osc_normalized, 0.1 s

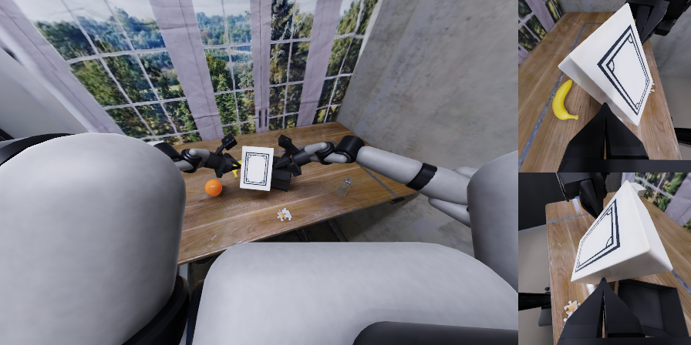R 467 -8 175, 8 80 -59, 100 -9 0, 0. L 477 135 176, 34 -74 -58, -92 -39 -3, 0. Base. Camera 63 63 571, 69 -1 -72, -1 -100 1

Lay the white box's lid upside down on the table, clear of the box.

[-0.027, 0.075, -0.014, -0.028, -0.164, 0.106, 1.00, -0.049, 0.077, -0.012, 0.082, -0.137, -0.093, 1.00, 0.000, 0.000, 0.000]
